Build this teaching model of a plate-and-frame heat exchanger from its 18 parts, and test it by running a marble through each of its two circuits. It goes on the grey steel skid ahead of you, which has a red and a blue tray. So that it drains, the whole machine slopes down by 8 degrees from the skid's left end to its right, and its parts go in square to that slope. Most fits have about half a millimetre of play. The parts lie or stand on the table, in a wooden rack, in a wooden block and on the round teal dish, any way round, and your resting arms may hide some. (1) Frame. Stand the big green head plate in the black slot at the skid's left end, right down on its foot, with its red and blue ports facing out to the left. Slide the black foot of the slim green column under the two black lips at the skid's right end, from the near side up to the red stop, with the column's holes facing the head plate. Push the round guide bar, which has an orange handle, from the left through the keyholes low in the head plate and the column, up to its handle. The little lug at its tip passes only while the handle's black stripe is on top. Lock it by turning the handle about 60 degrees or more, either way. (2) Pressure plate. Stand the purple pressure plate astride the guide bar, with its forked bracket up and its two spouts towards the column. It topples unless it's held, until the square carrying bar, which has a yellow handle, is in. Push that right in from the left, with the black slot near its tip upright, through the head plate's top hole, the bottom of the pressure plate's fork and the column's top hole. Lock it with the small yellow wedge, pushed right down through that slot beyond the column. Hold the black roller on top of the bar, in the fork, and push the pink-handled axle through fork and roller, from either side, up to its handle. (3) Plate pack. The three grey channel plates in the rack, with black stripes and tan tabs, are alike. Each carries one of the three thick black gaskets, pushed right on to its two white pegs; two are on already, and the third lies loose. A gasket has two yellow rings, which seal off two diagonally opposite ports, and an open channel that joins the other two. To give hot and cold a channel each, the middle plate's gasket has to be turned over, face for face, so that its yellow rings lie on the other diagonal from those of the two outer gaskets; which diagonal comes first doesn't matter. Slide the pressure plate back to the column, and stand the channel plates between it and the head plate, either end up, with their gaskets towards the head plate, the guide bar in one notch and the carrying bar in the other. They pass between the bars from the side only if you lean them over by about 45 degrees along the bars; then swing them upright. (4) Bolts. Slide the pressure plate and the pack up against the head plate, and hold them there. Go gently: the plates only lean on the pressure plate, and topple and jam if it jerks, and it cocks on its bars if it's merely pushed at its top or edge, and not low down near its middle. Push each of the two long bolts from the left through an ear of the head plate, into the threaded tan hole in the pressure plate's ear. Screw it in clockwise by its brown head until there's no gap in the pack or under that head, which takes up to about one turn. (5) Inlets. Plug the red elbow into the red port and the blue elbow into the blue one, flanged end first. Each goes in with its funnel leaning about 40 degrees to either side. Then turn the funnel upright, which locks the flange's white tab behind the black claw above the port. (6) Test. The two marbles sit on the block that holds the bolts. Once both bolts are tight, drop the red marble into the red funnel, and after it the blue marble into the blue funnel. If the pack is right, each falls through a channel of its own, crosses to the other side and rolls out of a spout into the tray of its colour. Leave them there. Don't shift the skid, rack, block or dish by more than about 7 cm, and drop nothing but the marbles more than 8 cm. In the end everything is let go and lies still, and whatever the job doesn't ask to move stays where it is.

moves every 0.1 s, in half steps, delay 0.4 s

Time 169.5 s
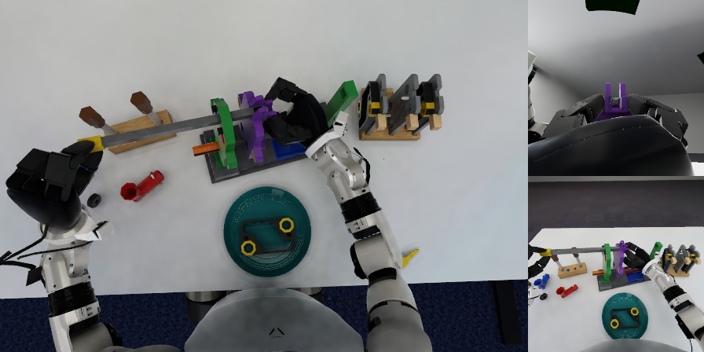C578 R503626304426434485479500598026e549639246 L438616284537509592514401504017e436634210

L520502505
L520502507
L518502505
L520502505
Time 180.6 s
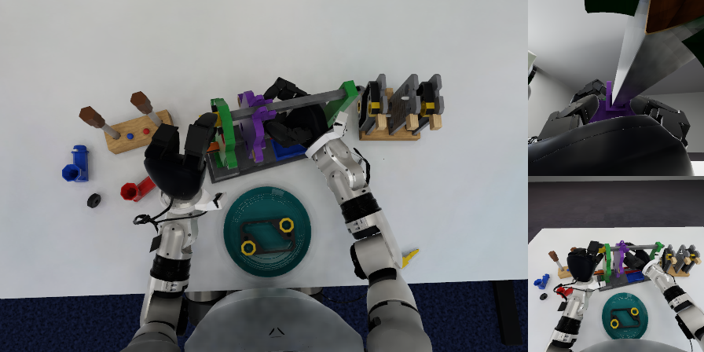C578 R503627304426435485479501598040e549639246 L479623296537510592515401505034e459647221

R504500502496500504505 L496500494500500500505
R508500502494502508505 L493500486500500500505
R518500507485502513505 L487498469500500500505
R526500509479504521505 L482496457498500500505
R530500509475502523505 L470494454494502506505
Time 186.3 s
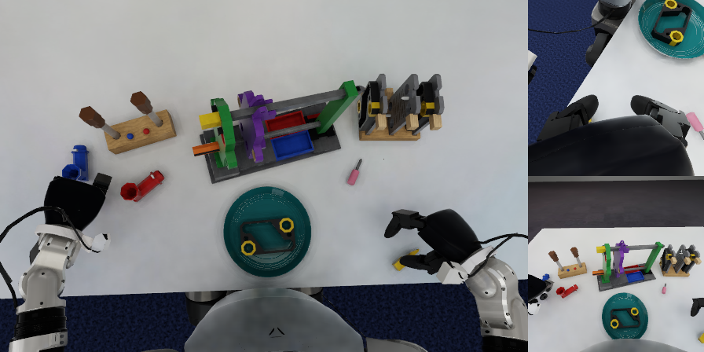C578 R563655248452585478448493585040e580620193 L417661270470594516546499589039e428622202

R521516479505500478500 L500500500500500500505
R519514479505500480500 L500500500500500500505
R517512481505500482500 L500500500500500500505
R515510483503500486500 L500500500500500500505
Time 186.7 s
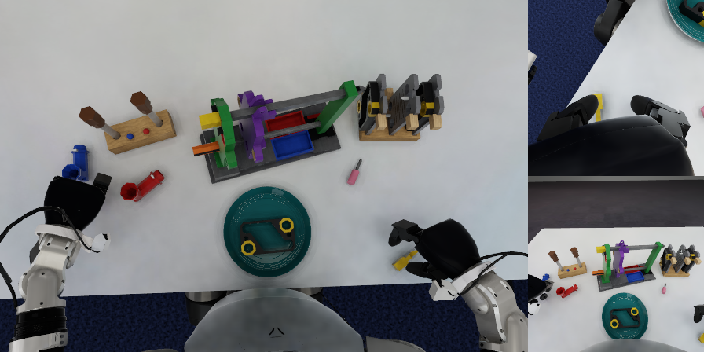C578 R566658246468594485444494582040e578621189 L417661270470594516546499589039e428622202

R515510483501500486500 L500500500500500500505
R517510481501502486500 L500500500500500500505
R515510481498502490500 L500500500500500500505
R513506485498502494500 L500500500500500500505
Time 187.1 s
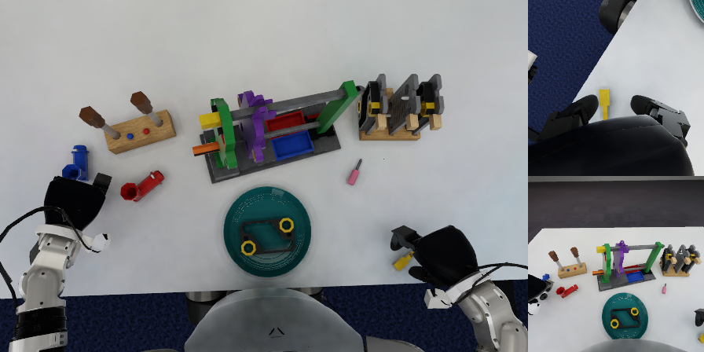C578 R568660244480597490442496581040e575623186 L417661270470594516546499589039e428622202

R509504488 L500500500500500500505
R509504488496504498500 L500500500500500500505
R509504488496504498500 L500500500500500500505
R509502488496504500500 L500500500500500500505
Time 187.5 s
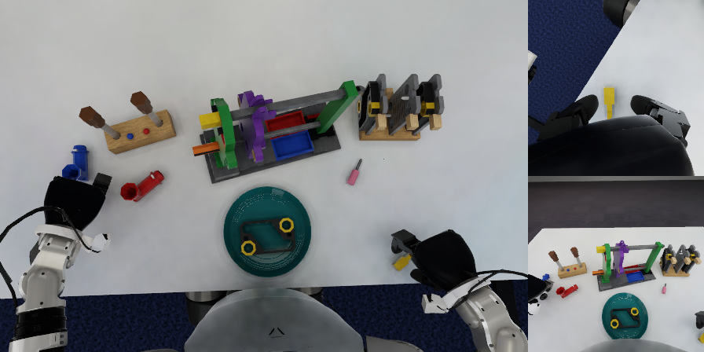C578 R569661243485599492441497580040e574623184 L417661270470594516546499589039e428622202

R506502492 L500500500500500500505
R504502494 L500500500500500500505
R502500498 L500500500500500500505
L500500500500500500505
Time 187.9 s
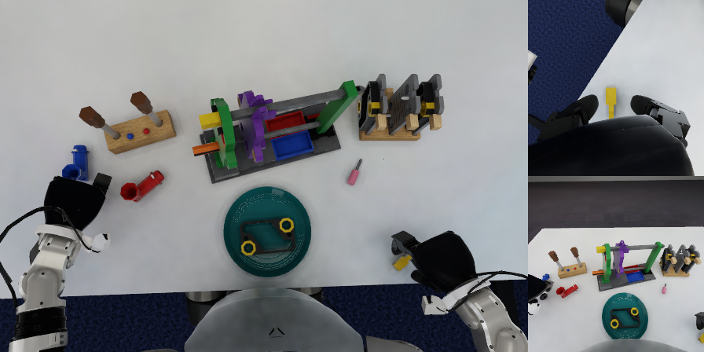C578 R569662242486599492441498580040e574623184 L417661270470594516546499589039e428622202

L500500500500500500505
L500500500500500500505
R500506498 L500500500500500500505
R498512498 L500500500500500500505
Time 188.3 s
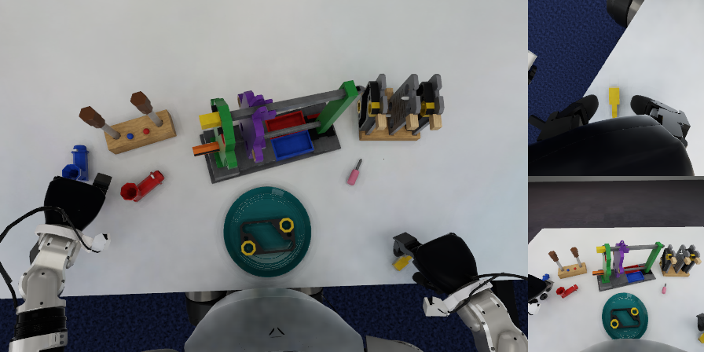C578 R570662241486599491441499581040e574622184 L417661270470594516546499589039e428622202

R496522496498498498500 L500500500500500500505
R494530496 L500500500500500500505
R496528496498496498500 L500500500500500500505
R496524496 L500500500500500500505
R496522496 L500500500500500500505
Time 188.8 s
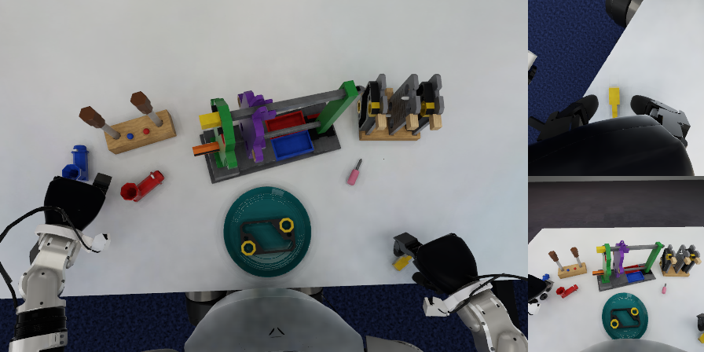C578 R570663241485599492442498581040e574623184 L417661270470594516546499589039e428622202

R494520496 L500500500500500500505
R496518496 L500500500500500500505
R496518498500498500495 L500500500500500500505
R496516498500498500495 L500500500500500500505
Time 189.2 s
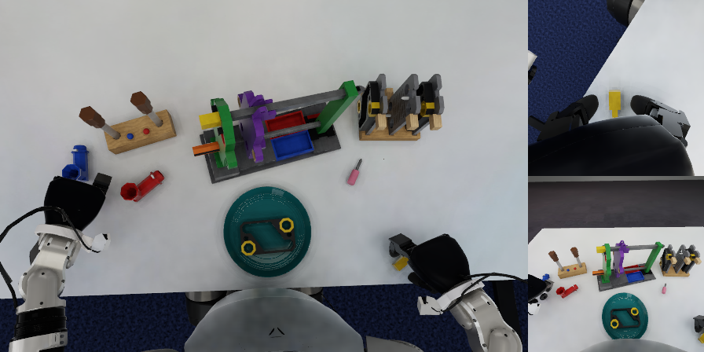C578 R569667241486599491441499581040e573625184 L417661270470594516546499589039e428622202

R496512498500498500478 L500500500500500500505
R496506498498498500479 L500500500500500500505
R496504500498498500486 L500500500500500500505
R496504500498498500494 L500500500500500500505
